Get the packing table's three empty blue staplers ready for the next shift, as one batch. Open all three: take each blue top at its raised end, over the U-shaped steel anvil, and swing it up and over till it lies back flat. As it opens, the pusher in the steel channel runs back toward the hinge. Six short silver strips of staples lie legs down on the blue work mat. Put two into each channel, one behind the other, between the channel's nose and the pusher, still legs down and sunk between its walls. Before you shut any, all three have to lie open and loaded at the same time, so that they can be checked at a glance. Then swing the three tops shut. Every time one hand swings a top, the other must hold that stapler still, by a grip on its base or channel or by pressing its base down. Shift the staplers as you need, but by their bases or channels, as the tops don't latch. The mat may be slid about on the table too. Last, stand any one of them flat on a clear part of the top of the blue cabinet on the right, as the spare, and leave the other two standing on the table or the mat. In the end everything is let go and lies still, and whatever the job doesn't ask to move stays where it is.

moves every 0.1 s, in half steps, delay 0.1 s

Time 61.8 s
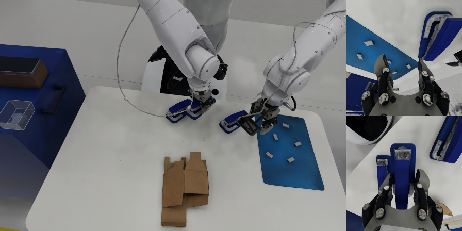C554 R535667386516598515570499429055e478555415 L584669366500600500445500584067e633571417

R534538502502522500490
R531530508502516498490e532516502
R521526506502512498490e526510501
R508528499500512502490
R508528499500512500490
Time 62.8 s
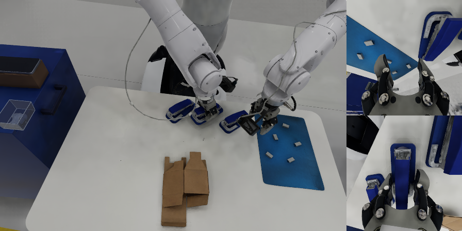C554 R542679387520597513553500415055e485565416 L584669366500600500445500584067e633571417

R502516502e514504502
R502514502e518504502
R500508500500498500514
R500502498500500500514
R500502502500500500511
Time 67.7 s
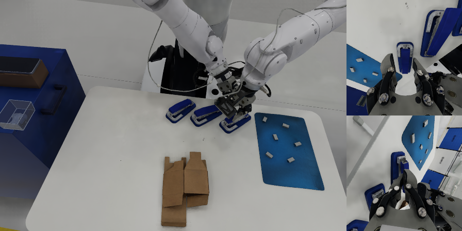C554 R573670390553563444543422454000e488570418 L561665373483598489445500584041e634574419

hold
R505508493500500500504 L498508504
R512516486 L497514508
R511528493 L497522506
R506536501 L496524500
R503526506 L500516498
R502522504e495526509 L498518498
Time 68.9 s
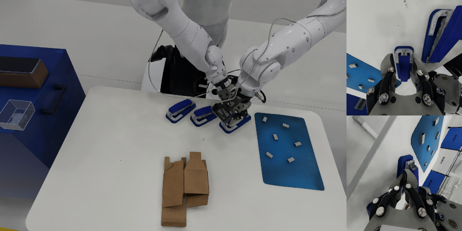C554 R574679388553563443543422454000e489579421 L559673373483598488445500584041e631578418

R501512506 L498510500
R499514506 L500508498
R497516508e491518507 L498508500
R495516511e491518507 L500506500
R493516511 L500504500500500500494
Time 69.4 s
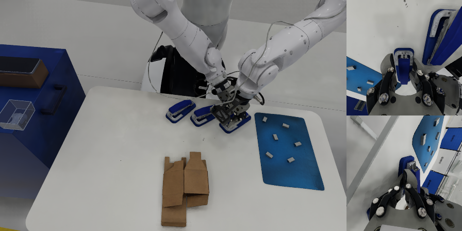C554 R574681387554561442542421455000e489581422 L559675373483598489445500584041e630579418

R493516511 L500502500500500500494
R493516511 L500500500500500500488
R493516511 L500500500500500500488
R493516511 L500500500500500500488
R493516511 L498500502500500500488
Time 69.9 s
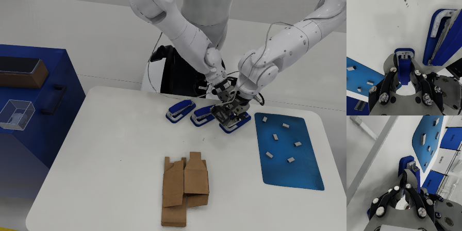C554 R574681387554561442542421455000e488582422 L559675373483598488445501584027e630579418

R493516511 L498500502500500502488
R493516511 L498500502502500502494
R493516511 L498500502502500500494
R493516511 L498500502500500500494
R493516511 L498500502500500500504
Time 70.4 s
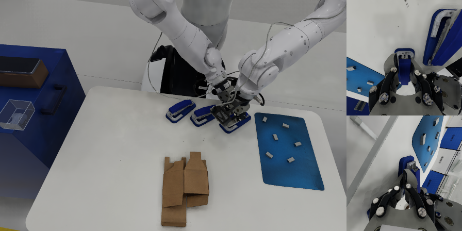C554 R574681387554561442542421455000e488582422 L559675373483598488445500584026e630579418

R493516511
R493516511
R493516511
R493516511
R493516511
R493516511
R493516511
R493516511
R493516511
R493514511
R493514511
R493516511 L500494502
R493516511 L502488502
R493516511 L506476503
R493516511 L509468505500500502500
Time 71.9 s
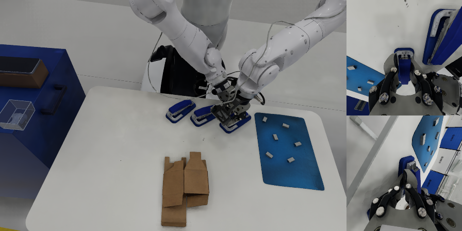C554 R574681387554561442542421455000e488582422 L559674373483598488445500584026e631578419

R493516511 L513464507
R491516511 L515462508498500502500
R491516511 L519462510
R491516511 L521462510498500502500
R491516511 L525464511
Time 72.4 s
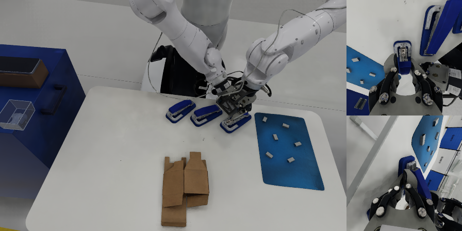C554 R575680387554561442542421455000e488582422 L562666376481597488446499584026e638574421

R491516511 L527466511496500500500
R491516511 L529468511
R491516511 L531470510496500502500
R491516511 L534474512e540492530
R491516511 L534476512
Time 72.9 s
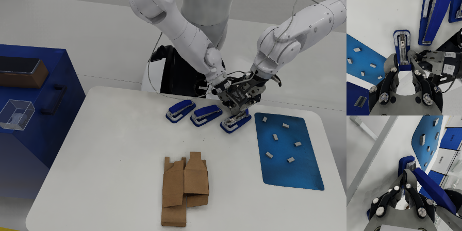C554 R575680387554561442541421455000e488582422 L569659381479597488446499584026e646570425

R491516511 L534480512496500502500
R491516511 L534482512
R491516511 L536484512494500503500
R491516511 L536486512494500503500
R491516513503498506500 L536490512
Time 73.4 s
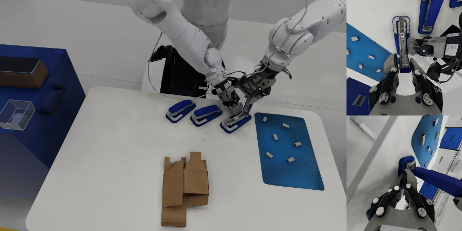C554 R575680387554561442541421455000e488582422 L577657386478597487446499584026e654568432

R489516511503500506500 L538494512494498503500
R487516510 L538500512
R487518508 L540504511
R487518508 L539510509496500500500
R485518506 L542514511
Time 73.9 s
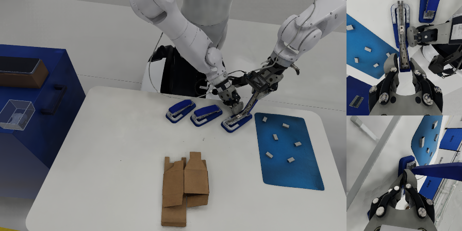C554 R576680388555561443542421456000e489582422 L585657391476596486446498584026e661566440

R484516504 L540520511496498500500
R484516504 L538524512
R484516504 L538530514
R484516504 L536534514498500500500
R484516504 L534540514
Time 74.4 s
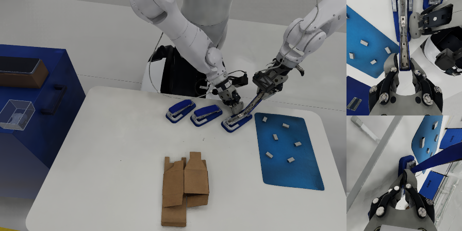C554 R576681388555561443542421455000e489582422 L592662395474595483446500584026e665565447

R484516504 L530542515
R484516504 L526544513500500500500
R484516504 L521544510e501516512
R484516504 L517542508498500500500
R484516504 L513536505
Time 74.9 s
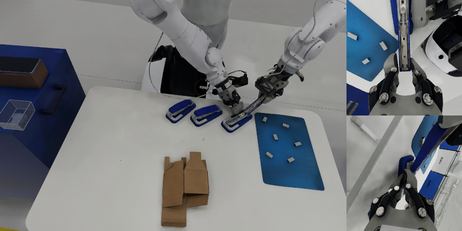C554 R576681388555561443542421455000e489582422 L597672398472594483446499584026e666567450

R484516504 L510530503
R484516504 L508518501
R484516504 L506516499
R484516504 L506516499
R484516504 L506518499
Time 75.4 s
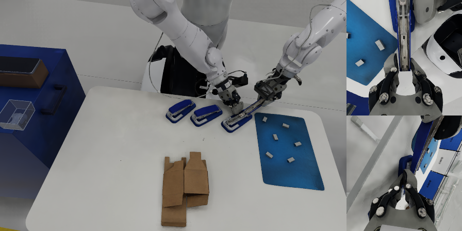C554 R576681388555561443542421455000e489582422 L598677399472594482446499584026e665569449

R484516504 L506518499498500500500
R484516504 L506518499
R484516504 L506516499
R484516504 L504510500
R484516504 L506506499
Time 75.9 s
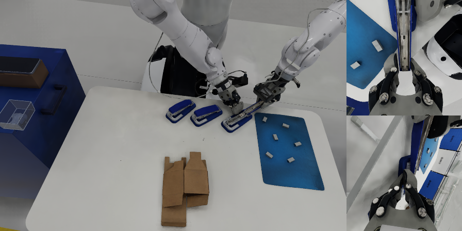C554 R576681388555561443542421455000e489582422 L598681399471594482445499584026e664571449

R484516504 L506504499
R484516504 L504504500
R484516504 L504504500
R484516504 L506502499
R484516504 L504502500
R484516504 L504502500
R484516504 L504502500
R484516504 L504502500
R484516504 L504502500
R484516504
R484516504
R484516504
R484516504 L502500500500500500514
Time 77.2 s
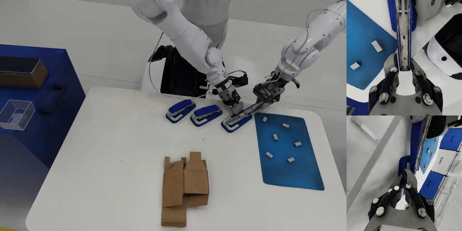C554 R576681388555561443542421455000e489582422 L598681399471594481446500584026e664571449

R484516504 L502500500500500500512
R484516504 L500498498500498500509
R484516504 L496496497
R484516504 L494496497
R484516504 L496496498
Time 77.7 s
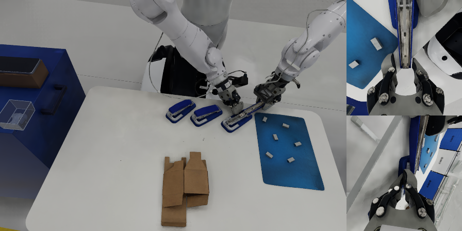C554 R576681388555561443542421455000e489582422 L600682399472594482445500584037e664571449

R488506501 L498488500
R490496497 L502480502
R488490501 L510470503
R491482505 L512464503
R490478515 L496454498500502498500
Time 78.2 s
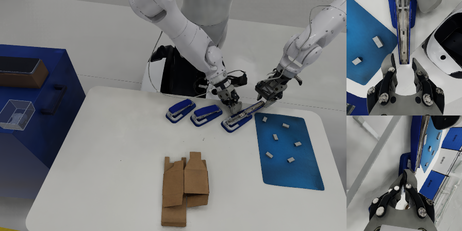C554 R574680388553563443544423454000e488580421 L600678400472594482445500584037e665569450

R486476518 L477446495502502496500
R480478520502502500500 L450452486503502494500
R476480521 L437464479503502494500
R478484521500502500500e475492497 L431472478502502496500
R474484519500502500500e473494497 L433476478501502494500
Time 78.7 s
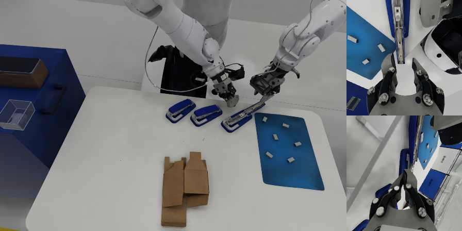C554 R570675392552564443543423453000e484576419 L593669399476596485446500584037e664568447

R470484520502504500500 L429480478503502494500
R470480520500504498500 L425480477503502494500
R481486512 L453486481e468524470
R475488513500502500500 L453488481502502496500e464526470
R465484514 L446492482505500493500
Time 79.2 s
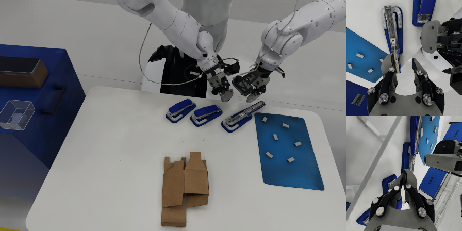C554 R563671397551563441541422452000e478574419 L577664394482598488447501585037e654574435

R458482517500504502500 L425486479505502493500
R473488511 L451488482
R477488509 L451490482502500496500
R469488510500502500500 L443494481505500491500
R461486509 L425488477503502494500
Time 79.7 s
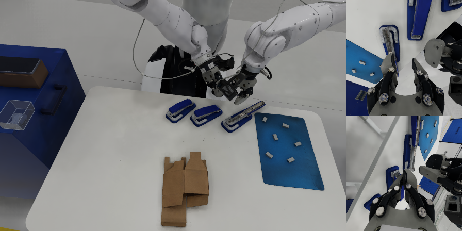C554 R556667399549563440540422451000e473571418 L564662391488599493447500585037e642578425

R475490507e474496503 L453490481
R476494503500502500500e474498503 L455494481502500496500
R472494501502504500500 L445496478503500494500
R468494504502504500500 L427492477502502496500
R473500493 L433496476e426486471
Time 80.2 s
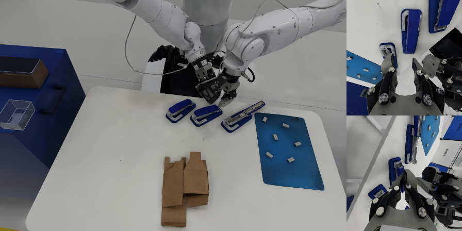C554 R548665400547563439539423450000e467569419 L549661386492600495449500586037e626579417

R480506488500502500500 L439500479e435484476
R484508486 L453502479
R489506491 L474500487
R497508492500502500500 L479504490
R503508492 L477508491
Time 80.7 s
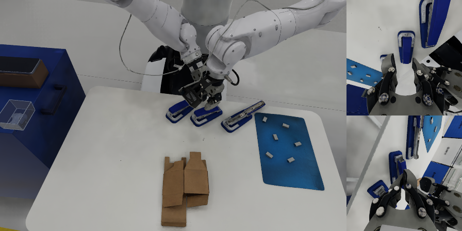C554 R545666398546563438538423449000e465568419 L537661383492600495449500586037e614578413

R505508493 L475508493e469488492
R505506495 L481510494e475486491
R504506498 L489506489
R504508500 L493508495
R504508502 L496512497
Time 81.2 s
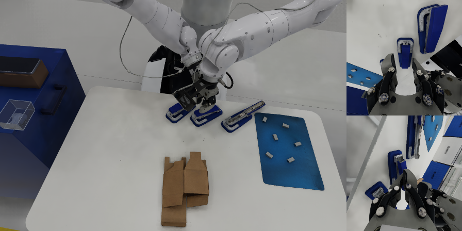C554 R545668396546563437538423449000e465569419 L533662381492600495449500586037e608577412

R504508503 L498516498
R502508504 L498516500
R502506502 L498510500
L500504500
hold
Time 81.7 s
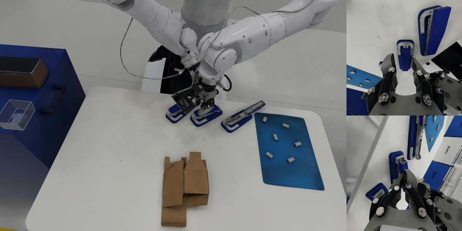C554 R545669396546563437537423449000e466571419 L532665380492600495448500586037e606578412

R502500504
R502500504
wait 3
R502510496500502500500 L496506502
R505520491 L493512505500502500500
R503532492 L495520505
R502536496 L496526502
R500536500 L498530500
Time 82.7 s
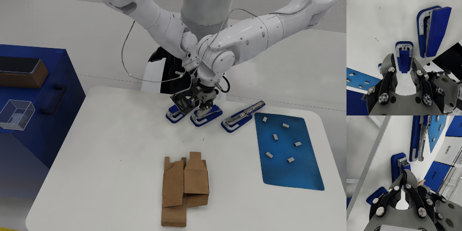C554 R546673395546563437537423449000e467573420 L531667381492600495449500586037e605579412

R500534500 L498530500
R500526500 L498526498
R498520498 L498522498
R496520502 L498518498
R493524507 L500516500
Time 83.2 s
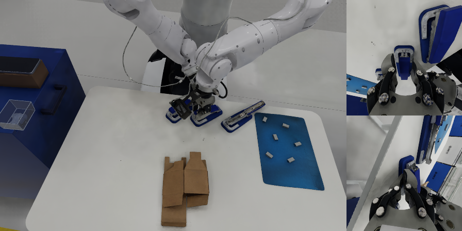C554 R546680395545563437537423449000e469578421 L531674381492600495449500586037e602582414

R495518507 L500508500502500500494
R493516509 L500502500502500500494
R500500500500500500500 L500500500500500500488
R500500500500500500500 L500500500500500500488
R502496498 L500500500500500500488
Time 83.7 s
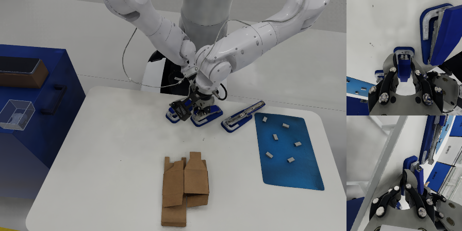C554 R546682396546563437536422449000e470580422 L531676381492600496450500586029e602583414

L500500500500500500488
L500500500500500500494
L500500500500500500494
R498504498 L500500500500500500494
R496510502 L500500500500500500504
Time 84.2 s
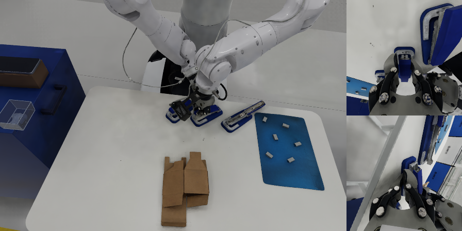C554 R546681396546562437536422449000e470580422 L531676380492600496450500586026e602583414

R494512503
R496508500
hold
hold
hold
